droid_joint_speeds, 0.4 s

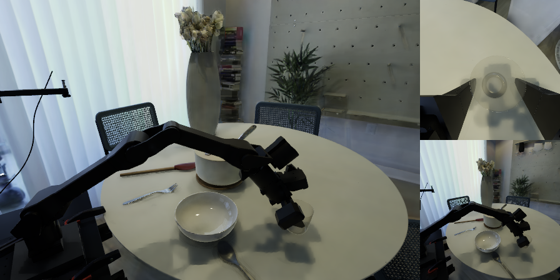R joints -25 150 126 -27 8 9, 578 -293 50, 51 -39 -77, -60 -80 0, 71. Camera 104 -575 488, 52 76 -39, 83 -56 -1

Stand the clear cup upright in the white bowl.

[0.00, 0.01, 0.03, -0.02, 0.00, 0.00, 0.23]
